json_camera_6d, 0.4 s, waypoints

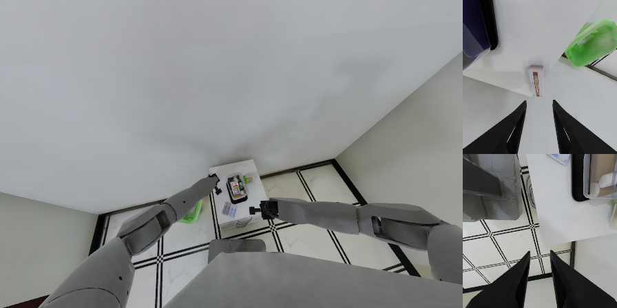R 208 364 880, 0 47 88, -5 -88 47, 33. L -148 203 1046, -13 17 98, -81 54 -20, 45. Base. Camera 1074, 0 -54 -84
{"right": {"position": [0.208, 0.364, 0.880], "rotation": [-0.999, 0.043, -0.028, -0.051, -0.881, 0.471], "gripper": 0.033}, "left": {"position": [-0.148, 0.203, 1.046], "rotation": [0.566, 0.822, -0.066, -0.815, 0.545, -0.199], "gripper": 0.045}, "base": [0.000, 0.000, 0.000]}

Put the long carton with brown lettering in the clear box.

{"right": {"position": [0.208, 0.364, 0.880], "rotation": [-0.999, 0.043, -0.027, -0.051, -0.881, 0.471], "gripper": 0.033}, "left": {"position": [-0.156, 0.206, 1.077], "rotation": [0.530, 0.848, -0.009, -0.834, 0.519, -0.185], "gripper": 0.044}, "base": [0.000, 0.000, 0.000]}
